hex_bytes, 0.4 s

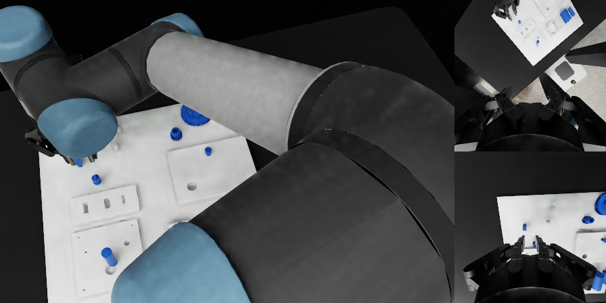R -247 685 397, 0 100 1, 98 0 21, 26. L -285 433 96, -2 100 0, 90 2 -44, 85. Camera 757, 1 86 51, 100 -1 0

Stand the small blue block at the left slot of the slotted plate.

81B7F180B8017FF813B1B800800800800800800001
